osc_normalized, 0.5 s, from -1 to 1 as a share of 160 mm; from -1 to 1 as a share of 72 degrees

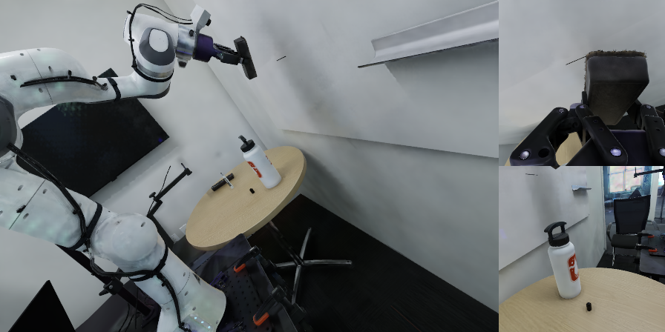R 214 -576 541, 13 -71 -69, -91 20 -37, 48. Camera -626 -282 546, 93 -11 -34, -30 -78 -56

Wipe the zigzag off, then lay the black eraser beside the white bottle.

[-0.007, -0.012, -0.001, 0.000, 0.008, 0.000, 0.82]
